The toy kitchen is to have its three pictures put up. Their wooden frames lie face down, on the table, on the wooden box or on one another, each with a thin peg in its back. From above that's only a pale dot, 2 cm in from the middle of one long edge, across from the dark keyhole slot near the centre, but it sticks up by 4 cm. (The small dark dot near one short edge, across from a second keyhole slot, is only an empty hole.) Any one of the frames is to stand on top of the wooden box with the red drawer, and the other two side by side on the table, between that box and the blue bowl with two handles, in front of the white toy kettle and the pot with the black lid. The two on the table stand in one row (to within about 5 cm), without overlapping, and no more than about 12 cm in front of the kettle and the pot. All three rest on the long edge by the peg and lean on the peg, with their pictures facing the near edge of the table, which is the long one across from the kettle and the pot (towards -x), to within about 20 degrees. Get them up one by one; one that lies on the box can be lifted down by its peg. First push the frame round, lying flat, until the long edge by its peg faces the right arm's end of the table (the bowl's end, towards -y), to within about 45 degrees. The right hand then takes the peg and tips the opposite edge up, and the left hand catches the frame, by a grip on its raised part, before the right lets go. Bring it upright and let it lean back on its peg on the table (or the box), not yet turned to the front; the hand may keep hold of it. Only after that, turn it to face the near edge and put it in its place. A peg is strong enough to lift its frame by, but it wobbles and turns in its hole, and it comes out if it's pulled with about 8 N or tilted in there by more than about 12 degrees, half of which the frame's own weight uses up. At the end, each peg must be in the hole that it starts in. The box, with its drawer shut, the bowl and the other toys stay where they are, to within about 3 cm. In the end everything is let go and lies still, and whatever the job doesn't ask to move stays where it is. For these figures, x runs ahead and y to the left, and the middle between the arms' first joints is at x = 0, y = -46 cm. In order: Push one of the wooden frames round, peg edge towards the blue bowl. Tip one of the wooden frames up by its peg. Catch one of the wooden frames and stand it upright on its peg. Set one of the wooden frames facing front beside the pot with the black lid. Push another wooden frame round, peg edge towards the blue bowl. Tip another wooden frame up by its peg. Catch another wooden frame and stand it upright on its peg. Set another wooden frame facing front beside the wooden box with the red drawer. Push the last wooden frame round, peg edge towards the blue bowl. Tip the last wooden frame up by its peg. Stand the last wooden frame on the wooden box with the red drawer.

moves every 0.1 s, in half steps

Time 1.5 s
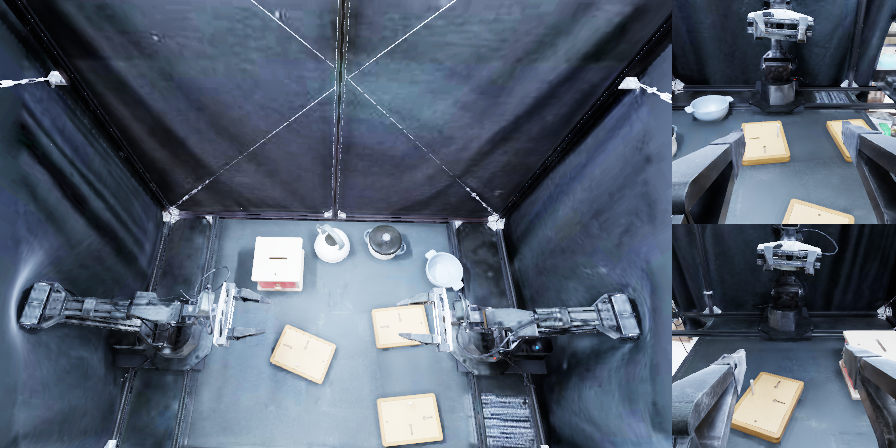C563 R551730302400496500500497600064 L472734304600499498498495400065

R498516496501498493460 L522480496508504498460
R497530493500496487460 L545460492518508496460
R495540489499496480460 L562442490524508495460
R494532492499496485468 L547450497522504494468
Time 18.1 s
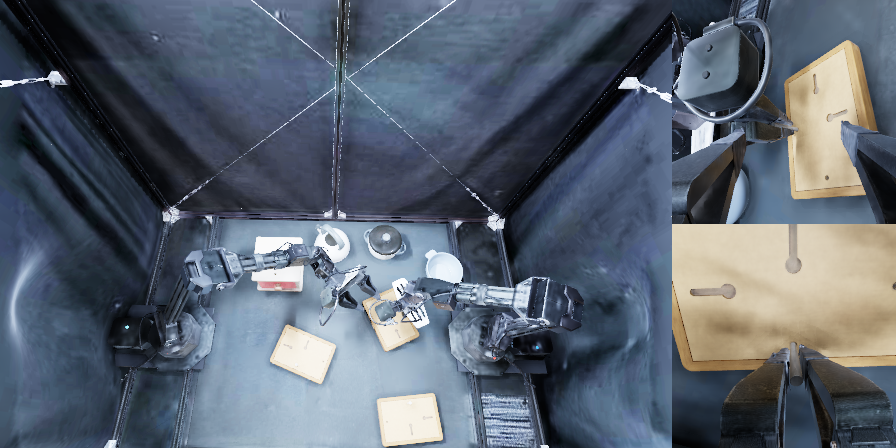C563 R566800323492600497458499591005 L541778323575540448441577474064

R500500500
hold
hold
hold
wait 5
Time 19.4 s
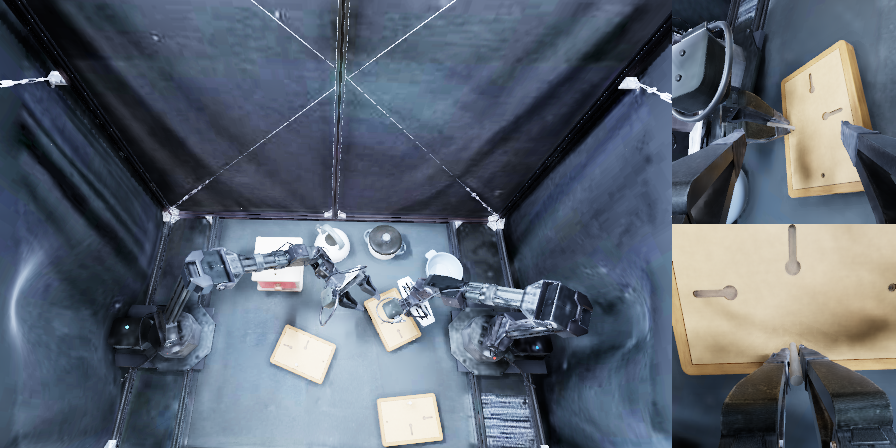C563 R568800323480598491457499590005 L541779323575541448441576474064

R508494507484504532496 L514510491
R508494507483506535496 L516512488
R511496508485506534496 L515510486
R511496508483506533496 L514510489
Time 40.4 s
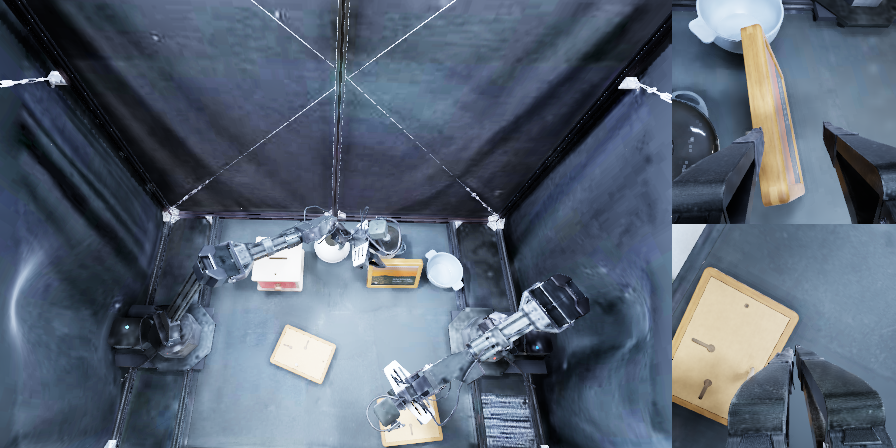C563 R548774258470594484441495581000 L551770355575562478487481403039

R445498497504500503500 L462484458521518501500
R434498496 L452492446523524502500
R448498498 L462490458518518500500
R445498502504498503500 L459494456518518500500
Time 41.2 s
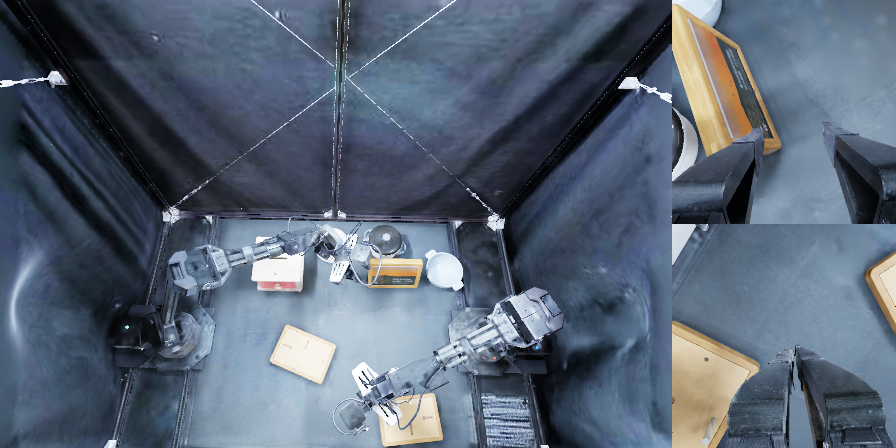C563 R529776258469594487440491579000 L536770342568569476463505407039

R448502503 L451514459515520504500
R448502507502498504500 L450518455515520504500
R440504509504498503500 L442526453516522506500
R447502510 L445524455513520505500
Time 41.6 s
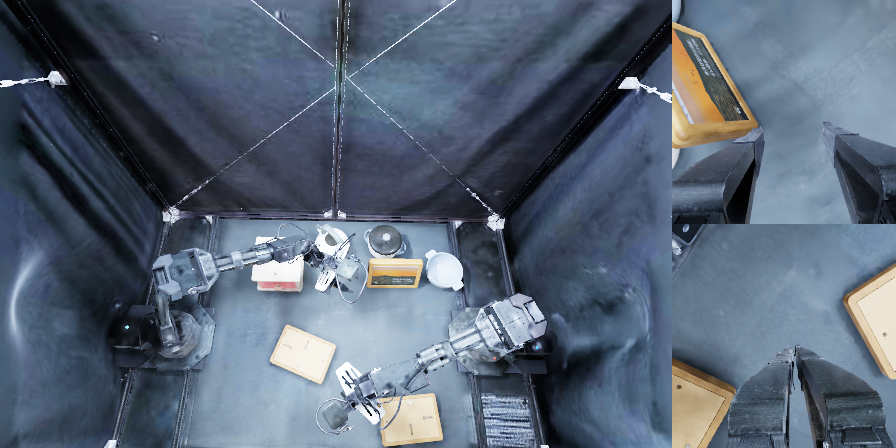C563 R519779259469594489439489578000 L527773336563573475450514414039

R446504513502500504500 L443526454513520505500
R443506512503498505500 L437530453516524506500
R448504512 L439532456514522506500
R447504514503500505500 L436534455512522507500
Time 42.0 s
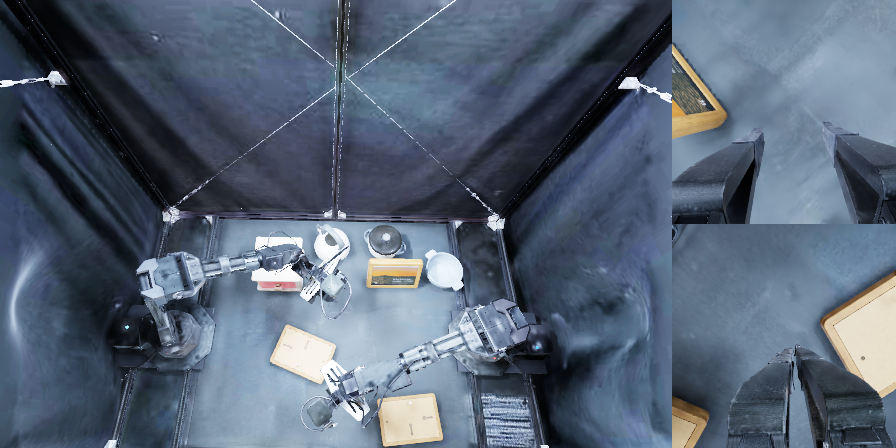C563 R510782261469594491438487578000 L517777329558577474439521424039

R445506515 L432538455512522507500
R449508518502498504500 L434540456511522508500
R450506520503498505500 L433540457511524508500
R450506520 L430542456511524508500
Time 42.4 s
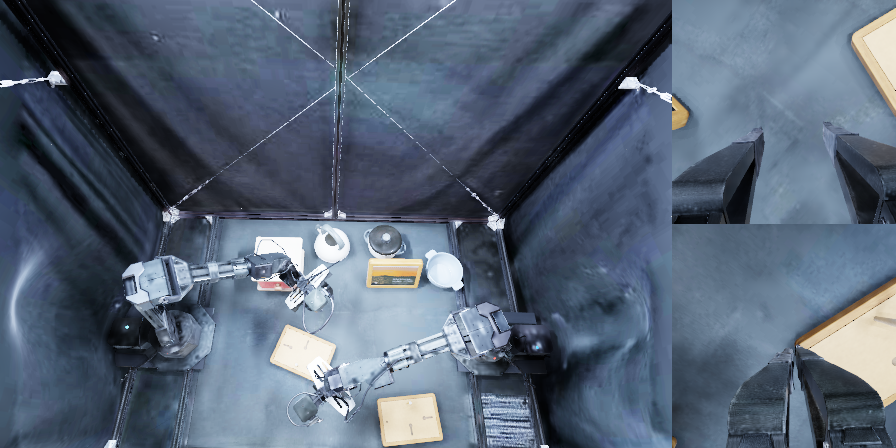C563 R501787264468594492437485577000 L506782323553581473428525436039

R454504515502500504500 L431540458509524509500
R469498513 L451530468505516506500
R473494513 L456530473503512507500
R476496509502498504500 L458528473503510505500
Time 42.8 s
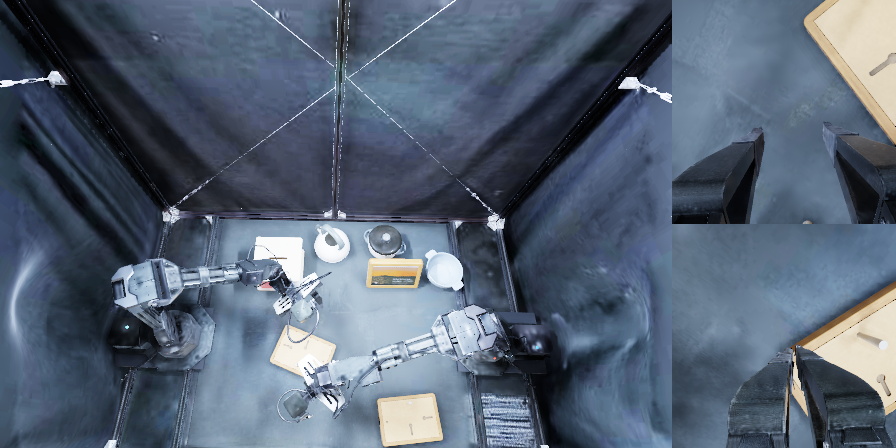C563 R496789266468595493437484576000 L499785319549583472422527444039

R478494509 L461528474503512505500
R480492510 L466526476501510506500
R484488508 L471524481499506507500
R486486507 L473524482499506507500
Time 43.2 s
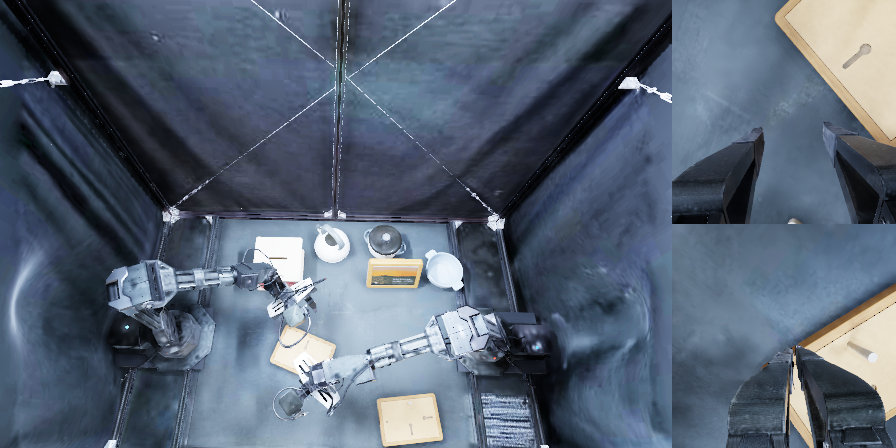C563 R493792268468595494437484576000 L494787316546584471418528450039

R487486504 L474522484501506506500
R488486503 L476522483501506506500
R488484503500500504500 L476522483499506507500
R489484505 L477522484499506507500
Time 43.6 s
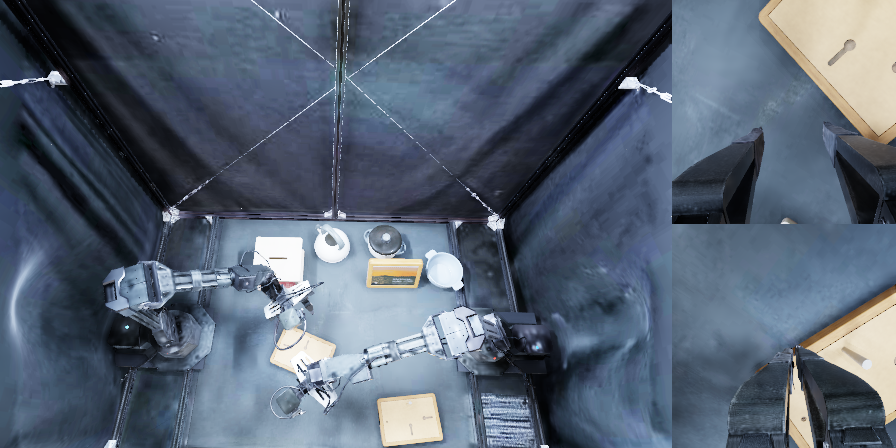C563 R491793269468595494437484576000 L492788315545585471416529453039

R491480504 L481520487498502505500
R496482502 L485516487
R496478502 L489514490
R497480499 L491514491498500505500
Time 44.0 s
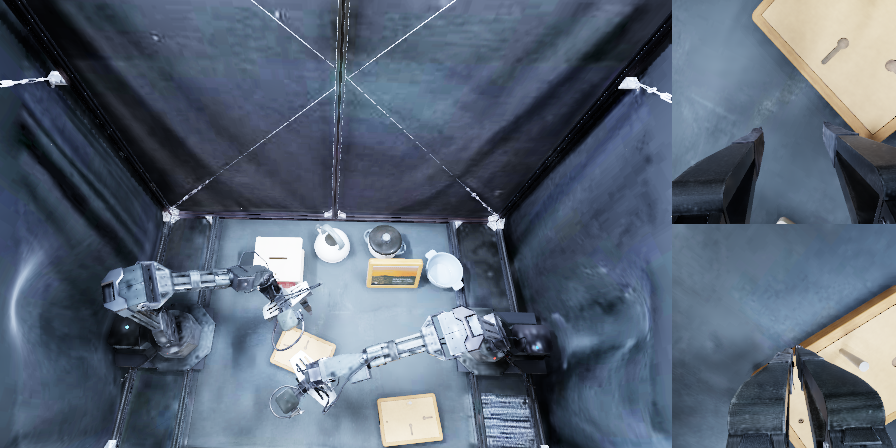C563 R491793269468595494437483576000 L491789315545585471416529454039

R497482499 L491516491498500505500
R498482501 L491516491496500506500
R497482499 L492514493
R497486499 L495512494
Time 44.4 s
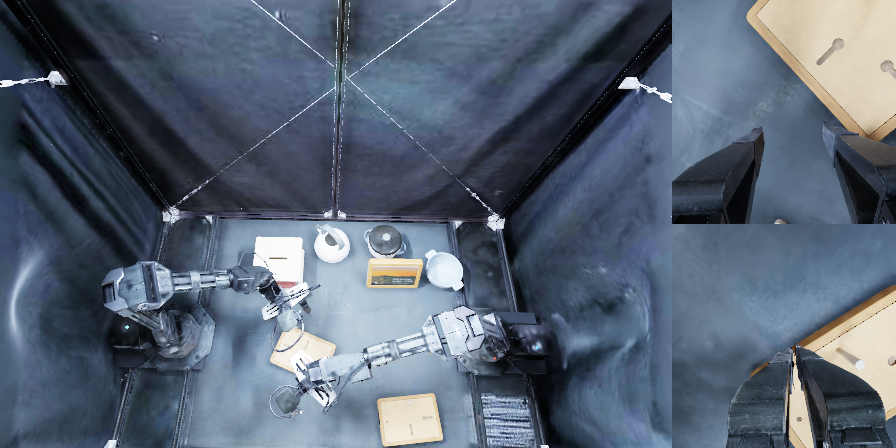C563 R491792269467594494437483576000 L490790314544585471415528454039

R497490499 L496508497
R497494499 L498504496
L499504498
hold
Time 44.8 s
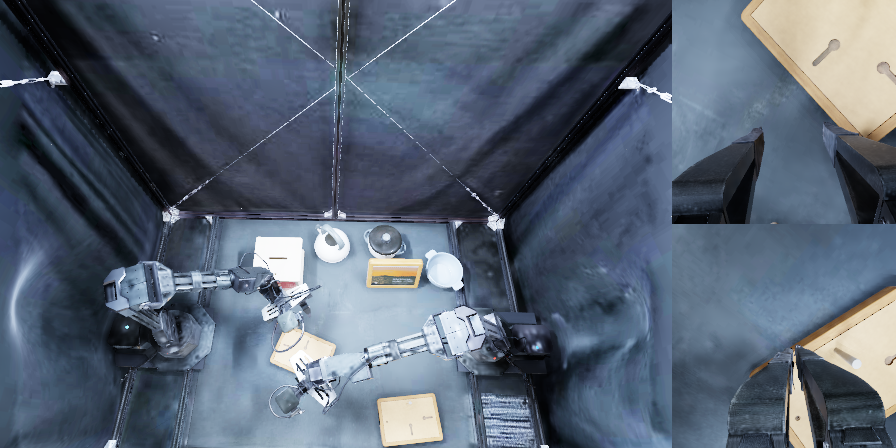C563 R490791269467594494437483576000 L490790314543585470415526454039

hold
hold
hold
R499504498 L499506498500500500460
R502512499 L499510498502500499460
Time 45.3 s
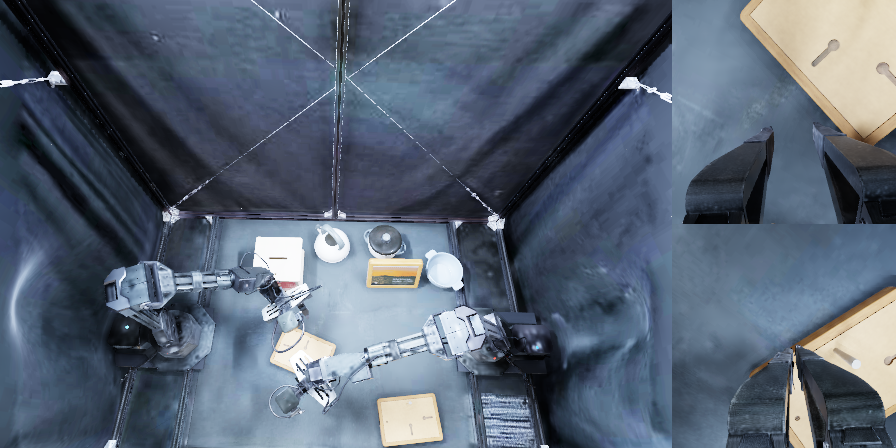C563 R490791269467594494437482576000 L490791314542585470415526454026

R500522500 L497520499502502499475
R502534499 L497528499500502500494
R504548500 L499536498
R509560500 L500538500
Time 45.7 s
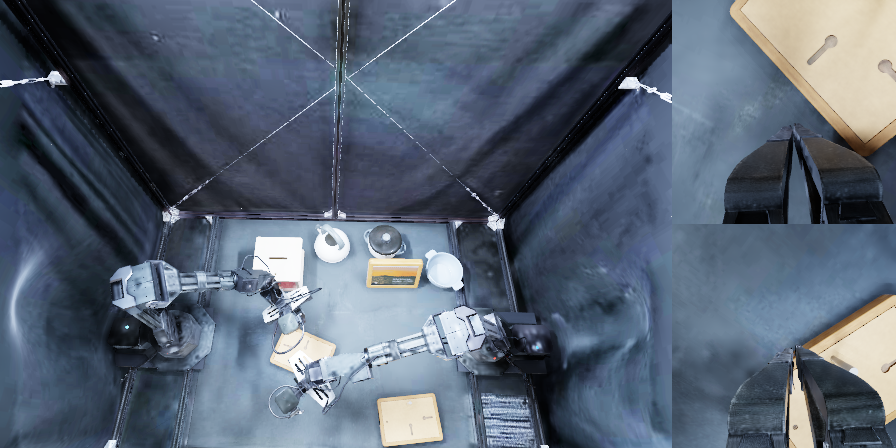C563 R489792269464593493437481576000 L490796313542585470415526454000

R511566504504500494500 L500534500
R512556503502500495500 L498522501
R512554503501502493500 L498518501
R512550501501502493500 L497518499
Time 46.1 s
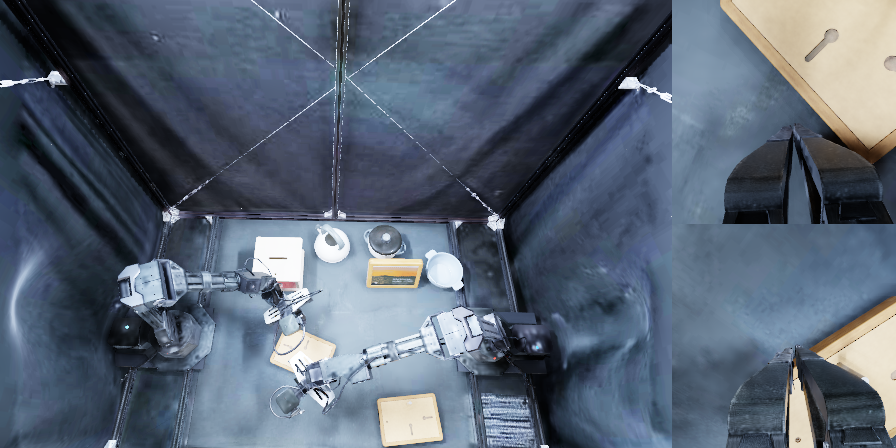C563 R488796269463593493437480575000 L490800313542585470415526454000

R512552503501502493500 L496520502
R512552503501500493500 L496518502
R514550502501500493500 L497518499
R515552504503500492500 L498518501
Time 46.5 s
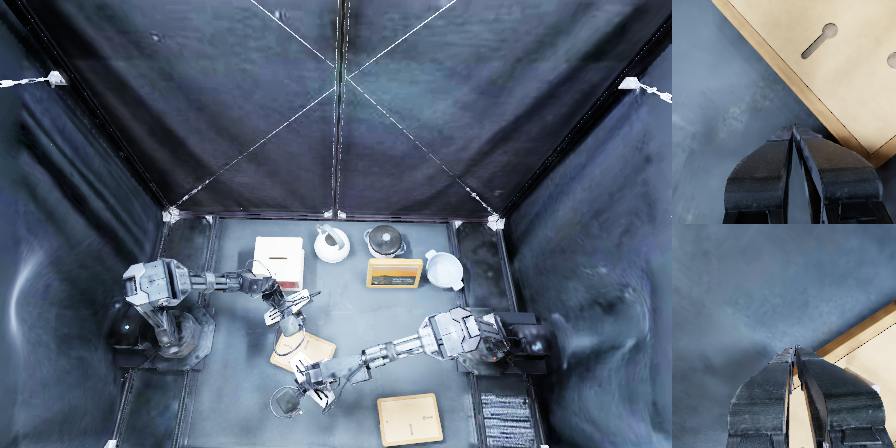C563 R488799269463593493438481576000 L490803313542585469415526454000

R513546500503500492500 L498512501
R514540502501500493500 L498506501
R514534502501500493500
R512532503501500493500
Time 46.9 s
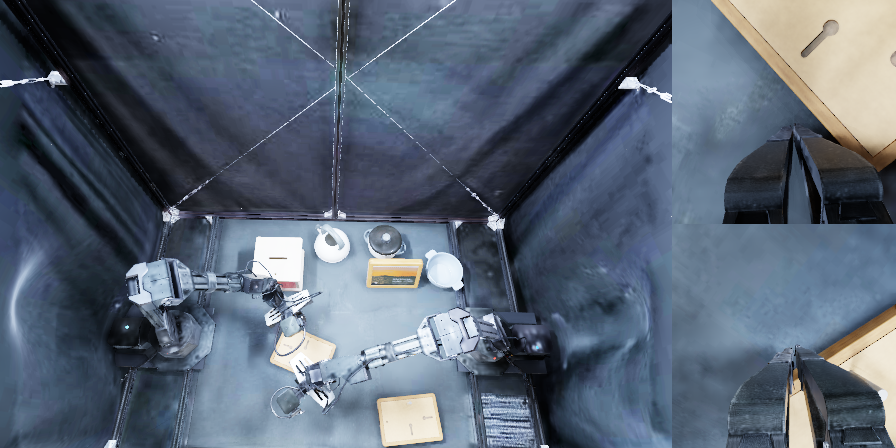C563 R489800269463593493437481576000 L490804313543585470415526454000

R512530503501500493500
R514532502501500493500
R510524502
R505514502
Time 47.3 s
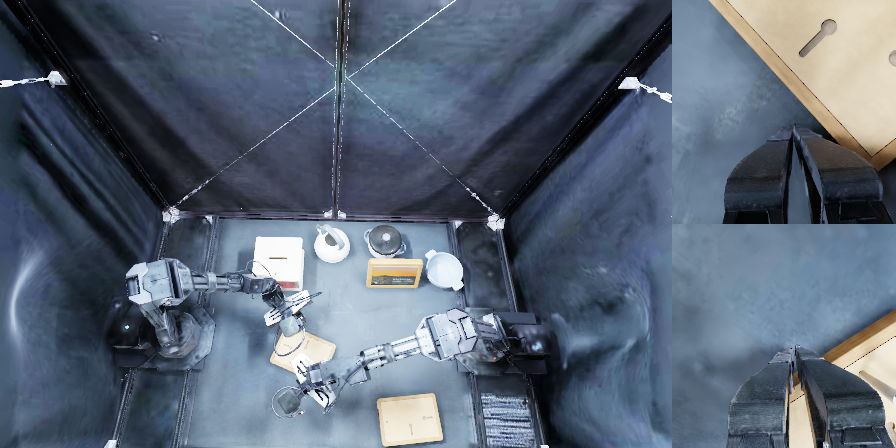C563 R490804269466594494437482576000 L490804313542585469415526454000

R503508501
R502504499
hold
hold
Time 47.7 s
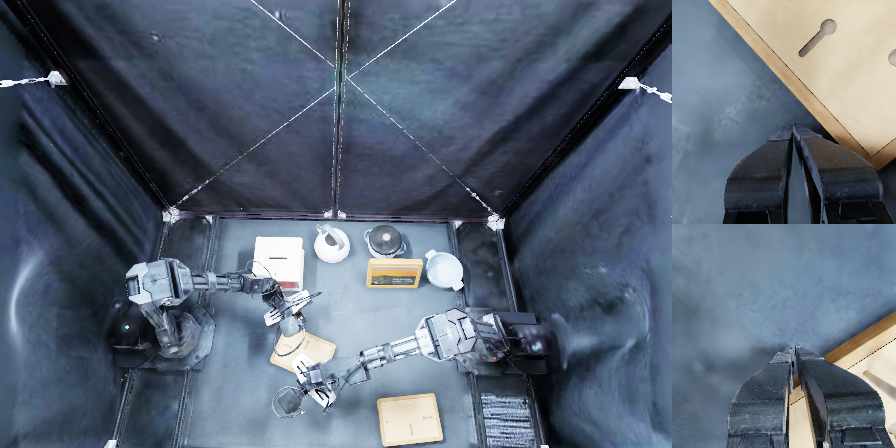C563 R490804269466594494437482576000 L490804313542585469415526454000

hold
R522500509 L478500491
R544500517 L456500481
R548488526501490502500 L450498480
R548482535500482504500 L457496485
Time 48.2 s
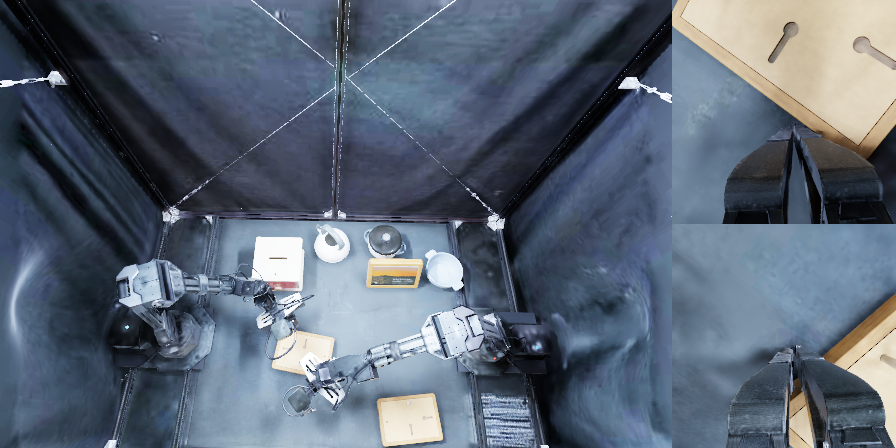C563 R498807271468594493433483572000 L483805311542585470415526455000

R541484544500480504500 L464496484
R534484552499484503500 L465496483499502498500
R530486557499486503500 L466498481
R526486559499486503500 L469498477500504500500
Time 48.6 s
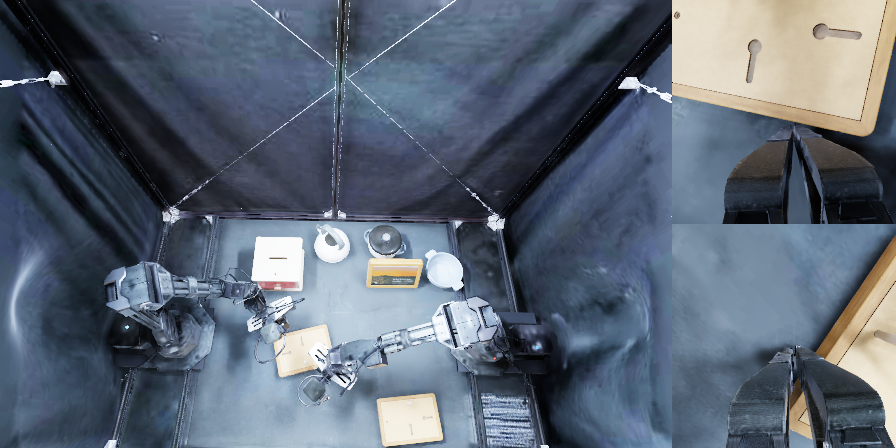C563 R505806279469594489424482563000 L477804308543585469415527455000

R521488561498486501500 L471500472500506500500
R517488563498488501500 L473500467500510500500
R508488563499490503500 L474500464498512501500
R505490566499490503500 L478498464498514501500
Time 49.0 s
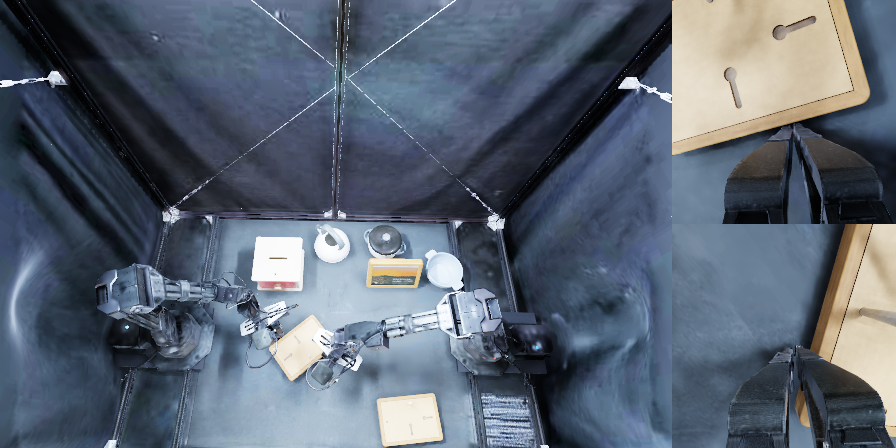C563 R508806289470594486418482555000 L472804304541585468413527459000

R497492563498490501500 L482498462498516501500
R491490564498490501500 L483500459500518500500
R483490561498492501500 L484500459500520500500
R472490558499490503500 L489500459498520501500
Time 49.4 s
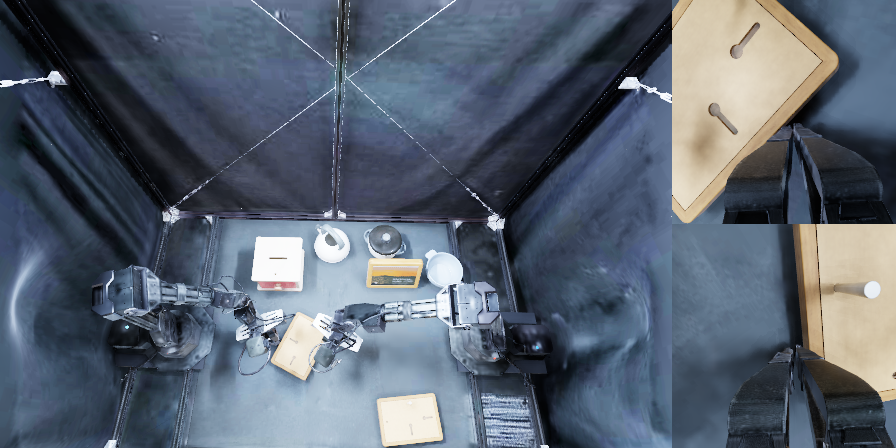C563 R507805300471594484414482549000 L469804298538585464409527468000

R468494553498488501500 L493500459498520501500
R466496550498488501500 L498502459498518501500
R463496547498488501500 L504502458500518500500
R459494544499486503500 L511500459500518500500
